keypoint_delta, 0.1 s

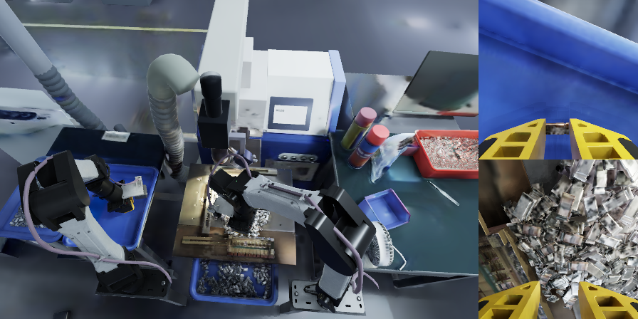R 18 779 272, 2 100 -1, 31 1 95, 27. L -395 868 372, 22 97 5, 31 -3 -95, 15. Camera 872, 1 84 55, 100 -1 0

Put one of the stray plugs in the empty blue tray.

R498508512498500505499500495 L497502498507500492500499515
